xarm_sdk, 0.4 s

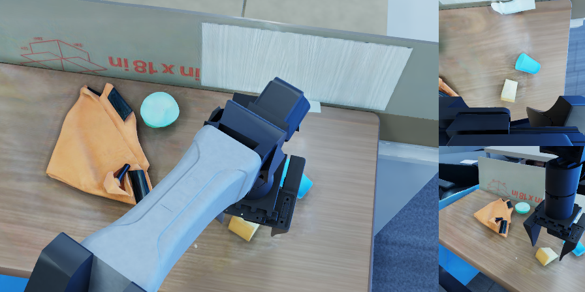R 262 -142 64, 11 -10 -99, -11 -99 9, 71. Camera 43 -140 823, 40 7 -91, 17 -99 0
arm.set_servo_cartesian([262.3, -142.2, 64.0, 175.0, -7.1, -6.0])
arm.set_gripper_position(813)

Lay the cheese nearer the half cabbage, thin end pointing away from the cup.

arm.set_servo_cartesian([257.1, -133.1, 66.9, 178.5, -12.5, -18.3])
arm.set_gripper_position(819)
